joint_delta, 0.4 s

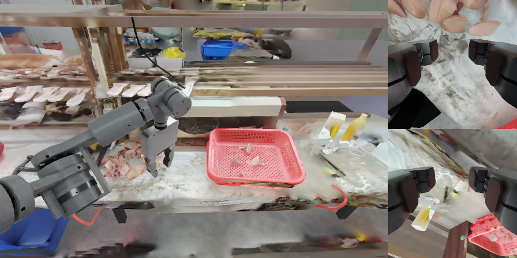R joints 155 -28 81 94 67 -127 -25, 420 -773 220, 37 -2 -93, -50 84 -21, 74. L joints -152 -109 144 -49 -30 103 -101, 643 157 26, 12 13 -99, 73 -68 0, 70. Torso joints 169. Base. Camera 56 3 701, 80 0 -60, 0 -100 1

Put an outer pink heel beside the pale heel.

R500500500500500500500499 L506504502506502491506502 B500500500
